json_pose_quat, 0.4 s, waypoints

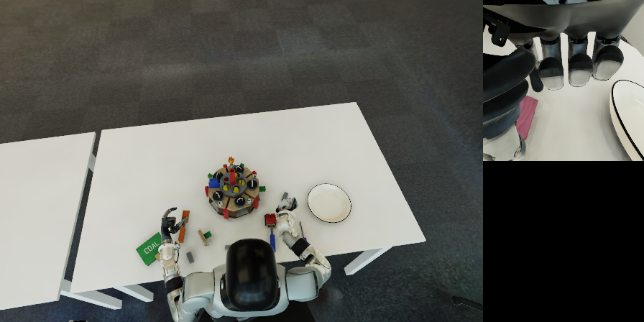R 327 -174 25, -2 -35 -93, -100 2 1, 51, tips -16 -65 138, -16 -130 135, 2 -82 86, 16 -84 82, 28 -86 76. L 297 258 116, 71 -69 15, 70 71 -5, 49, tips 13 67 138, 10 129 135, 17 82 84, 30 83 78, 44 87 71. Camera -136 10 1121, 56 0 -83, -2 -100 -2
{"right": {"position": [0.327, -0.174, 0.025], "rotation": [0.132, 0.688, -0.703, 0.123], "gripper": 0.051, "thumb": [-0.016, -0.065, 0.138], "index": [-0.016, -0.130, 0.135], "middle": [0.002, -0.082, 0.086], "ring": [0.016, -0.084, 0.082], "little": [0.028, -0.086, 0.076]}, "left": {"position": [0.297, 0.258, 0.116], "rotation": [0.693, 0.231, 0.612, -0.305], "gripper": 0.049, "thumb": [0.013, 0.067, 0.138], "index": [0.010, 0.129, 0.135], "middle": [0.017, 0.082, 0.084], "ring": [0.030, 0.083, 0.078], "little": [0.044, 0.087, 0.071]}}

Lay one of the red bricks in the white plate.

{"right": {"position": [0.320, -0.155, 0.058], "rotation": [0.040, 0.703, -0.707, 0.071], "gripper": 0.045, "thumb": [-0.015, -0.066, 0.138], "index": [-0.016, -0.129, 0.135]}, "left": {"gripper": 0.048, "thumb": [0.013, 0.066, 0.138]}}
